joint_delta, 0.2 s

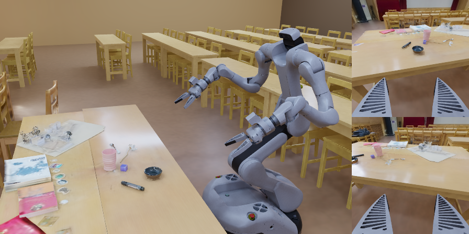R joints -87 -24 30 -132 14 -64 33, 396 -383 163, 81 17 -56, 20 -98 0, 119. L joints 87 25 -30 -132 -15 65 -32, 396 377 163, 81 -17 -57, -21 -98 0, 119. Base. Camera 1105 1696 872, -29 -89 -34, -95 31 0

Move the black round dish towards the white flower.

B510498500
